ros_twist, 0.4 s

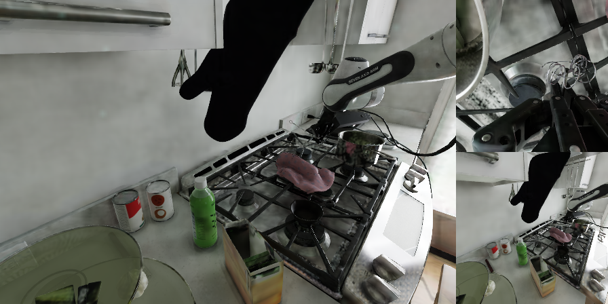R 643 -330 132, 28 -16 -95, 41 91 -3, 7. Camera 274 561 503, 65 -62 -43, -69 -72 -1

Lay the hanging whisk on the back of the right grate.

twist: {linear: {x: 0.033, y: -0.021, z: -0.077}, angular: {x: 0.06, y: 0.12, z: 0.04}}
gripper: {position: 0.000}
